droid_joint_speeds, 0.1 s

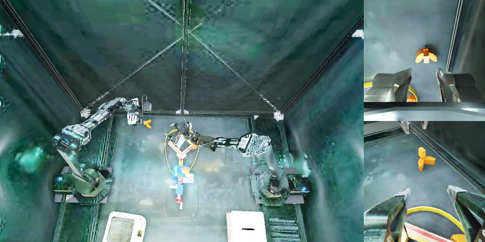R joints -29 31 17 0 -29 0, 283 65 80, 45 83 -34, 88 -47 1, 49. L joints 64 10 16 -23 54 76, 350 230 99, 3 -37 -93, 100 0 3, 37. Camera -226 20 1231, 44 -2 -90, 1 -100 2

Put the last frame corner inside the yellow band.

[0.00, 0.00, 0.00, 0.00, 0.00, 0.00, 0.04, -0.02, 0.10, 0.05, -0.04, -0.14, 0.04, 0.27]
